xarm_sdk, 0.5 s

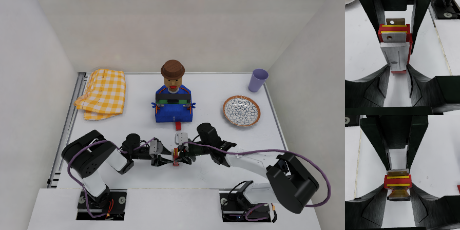R 176 -15 90, 1 91 -42, 100 -1 0, 40. L 178 10 59, 1 -99 -16, -100 -1 0, 34. Camera -139 -17 935, 53 2 -85, 1 -100 -2
right.set_servo_cartesian([176.4, -14.9, 89.5, -179.4, -64.9, 88.8])
right.set_gripper_position(353)
left.set_servo_cartesian([178.3, 9.8, 59.0, -179.4, -80.8, -90.1])
left.set_gripper_position(297)

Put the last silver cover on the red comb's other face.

right.set_servo_cartesian([176.3, -14.9, 89.5, -179.3, -65.0, 88.8])
right.set_gripper_position(265)
left.set_servo_cartesian([178.7, 10.8, 54.1, -182.1, -80.5, -87.9])
left.set_gripper_position(0)
